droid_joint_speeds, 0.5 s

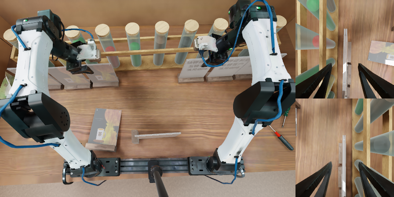R joints -3 124 122 -87 -24 -97, 423 -208 198, 5 41 -91, 100 4 7, 62. L joints 9 116 111 -83 23 97, 398 253 199, 10 -39 -92, -99 -6 -8, 60. Camera 62 27 786, 31 -1 -95, -2 -100 0

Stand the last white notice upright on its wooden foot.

[0.11, -0.41, -0.34, -0.05, 0.11, 0.55, 0.23, -0.19, -0.42, -0.45, 0.06, -0.07, -0.18, 0.35]
